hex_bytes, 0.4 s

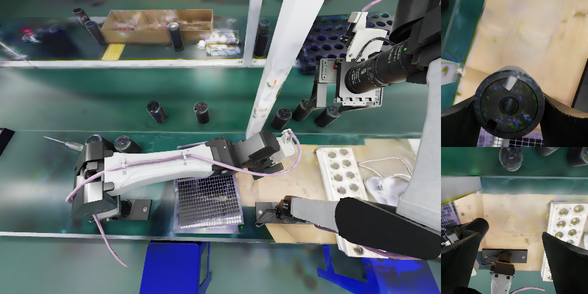R 276 323 247, -1 89 45, 100 2 -1, 87. L 145 517 150, 70 68 22, 29 1 -96, 65. Camera 618, -1 93 37, 100 2 0

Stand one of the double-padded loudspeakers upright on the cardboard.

8008008008008008000008257EC7F180A84180A725
